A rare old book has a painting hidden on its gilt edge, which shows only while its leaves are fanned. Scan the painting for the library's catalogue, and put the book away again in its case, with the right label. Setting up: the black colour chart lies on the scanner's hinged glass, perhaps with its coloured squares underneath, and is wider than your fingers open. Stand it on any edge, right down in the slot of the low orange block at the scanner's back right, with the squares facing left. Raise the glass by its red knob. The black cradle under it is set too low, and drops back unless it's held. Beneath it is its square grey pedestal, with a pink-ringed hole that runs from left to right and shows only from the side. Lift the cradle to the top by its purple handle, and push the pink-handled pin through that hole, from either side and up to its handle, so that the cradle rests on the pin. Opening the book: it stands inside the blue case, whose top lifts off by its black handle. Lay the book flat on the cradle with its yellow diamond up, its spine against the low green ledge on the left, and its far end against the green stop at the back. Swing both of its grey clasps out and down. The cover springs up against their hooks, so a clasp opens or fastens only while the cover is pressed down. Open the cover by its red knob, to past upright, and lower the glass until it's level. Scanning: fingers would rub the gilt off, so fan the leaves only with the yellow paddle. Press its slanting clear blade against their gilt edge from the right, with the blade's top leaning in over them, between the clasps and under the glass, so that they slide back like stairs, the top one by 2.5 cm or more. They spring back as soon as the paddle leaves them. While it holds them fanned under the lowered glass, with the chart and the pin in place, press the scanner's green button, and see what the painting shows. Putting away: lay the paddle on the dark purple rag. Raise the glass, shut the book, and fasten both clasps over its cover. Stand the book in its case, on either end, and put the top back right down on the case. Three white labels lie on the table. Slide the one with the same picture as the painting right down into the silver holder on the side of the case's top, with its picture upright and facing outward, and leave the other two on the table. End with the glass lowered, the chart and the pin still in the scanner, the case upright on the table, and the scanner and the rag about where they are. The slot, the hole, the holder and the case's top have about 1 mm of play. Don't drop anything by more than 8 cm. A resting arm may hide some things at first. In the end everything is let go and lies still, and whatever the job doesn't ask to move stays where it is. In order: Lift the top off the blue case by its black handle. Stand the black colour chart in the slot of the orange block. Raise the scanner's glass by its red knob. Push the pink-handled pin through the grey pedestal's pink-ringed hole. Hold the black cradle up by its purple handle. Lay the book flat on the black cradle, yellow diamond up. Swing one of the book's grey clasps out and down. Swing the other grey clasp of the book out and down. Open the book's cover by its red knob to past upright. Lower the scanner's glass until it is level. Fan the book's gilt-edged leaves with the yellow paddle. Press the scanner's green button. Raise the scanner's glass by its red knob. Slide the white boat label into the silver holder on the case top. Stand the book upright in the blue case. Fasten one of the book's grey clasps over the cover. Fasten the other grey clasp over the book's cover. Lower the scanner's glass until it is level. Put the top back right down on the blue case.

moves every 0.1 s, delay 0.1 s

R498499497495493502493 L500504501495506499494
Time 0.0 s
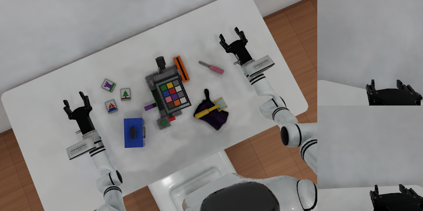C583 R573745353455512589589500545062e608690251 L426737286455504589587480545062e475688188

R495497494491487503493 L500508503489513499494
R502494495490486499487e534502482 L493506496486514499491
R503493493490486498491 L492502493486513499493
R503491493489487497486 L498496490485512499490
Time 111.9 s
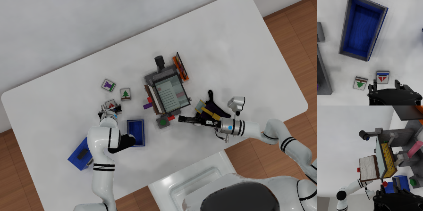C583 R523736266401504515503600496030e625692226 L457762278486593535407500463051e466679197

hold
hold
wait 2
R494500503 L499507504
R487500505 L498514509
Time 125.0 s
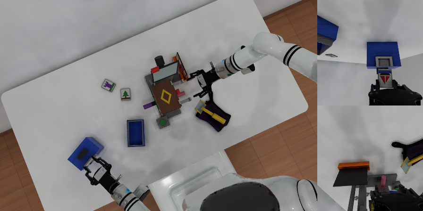C583 R537746296443579476539499408061e612650284 L443737227427534559437500422039e482683137

hold
hold
hold
hold
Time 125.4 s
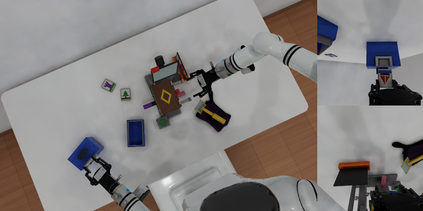C583 R537746296443579476539500408061e612650284 L443737227427534559437500422039e483683137

L500501500503500498490
L500502500505499496490
L500503499505500496490
L500503499505500495490
L500504498504500496490
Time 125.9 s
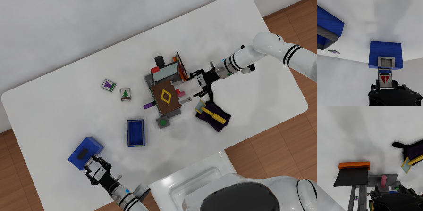C583 R537746297444579476539500408061e612650284 L443737227428534561438510422039e482682137

L500503498505500496490
L500503498505500496490
L499503498504500496490
L498503501502500498490
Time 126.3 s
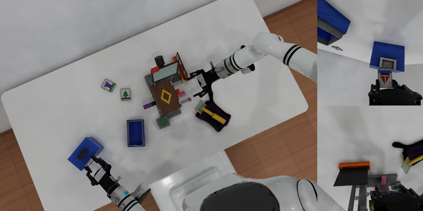C583 R537746297444579476539500408061e612650284 L443739227430534563440521423039e481681136

L495501503
L495500501
L497500497
L496500495
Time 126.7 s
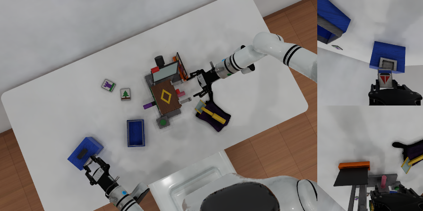C583 R537746297444579476539500408061e612650284 L442739227430533563440521423039e480681136

L496500495
L499502498497500502490
L501503501494500504490
L502503502494500505490
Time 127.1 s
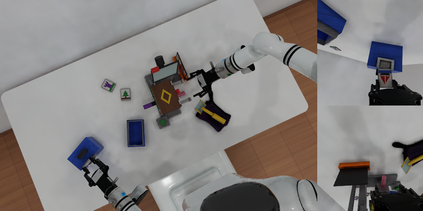C583 R537746297444579476539500408061e612650284 L441739226430534563439517422039e480680136

L501503502494499505490
L502503502493499505490
L502503503494499505490
L501505502497500502490
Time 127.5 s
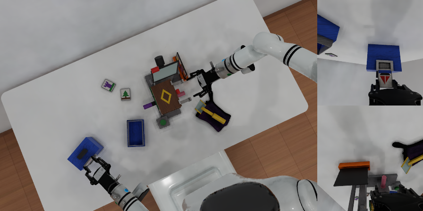C583 R537746297444579476539500408061e612650284 L442740227427535559439504421039e482683138

L500506501
L500505500e504502501
L500506501e505503502
L501508500
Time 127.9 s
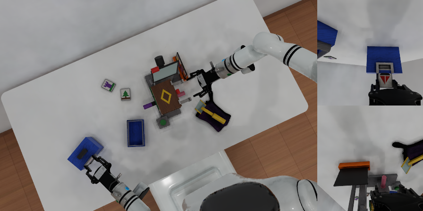C583 R537746297444579476539500408061e612650284 L442743227427535558438502421039e484684139

L500506500
L500505501
L500507501
L500506501
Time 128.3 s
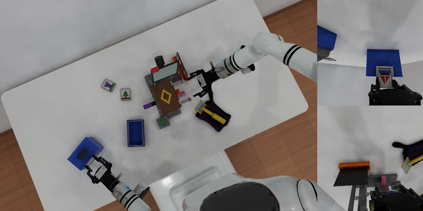C583 R537746297444579476539500408061e612650284 L442745227427535558439502421039e485685140

L500502501
hold
hold
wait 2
L501501500500500500519
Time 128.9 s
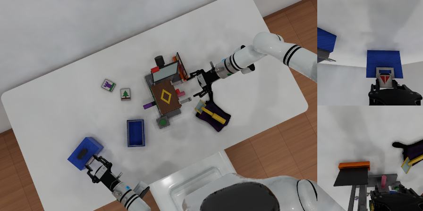C583 R537746297444579476539500408061e612650284 L442746227427535558439502421039e485685140

L501501500500500500519
L500500500500500500514
hold
hold
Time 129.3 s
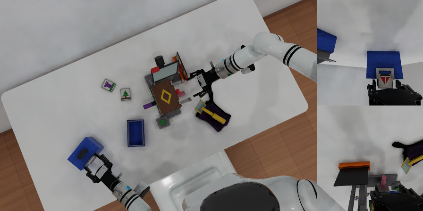C583 R537746297444579476539500408061e612650284 L443746227427535558439502421056e485685140

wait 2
L508494494
L517489488
L521493495492504501500
L520497506486509502500
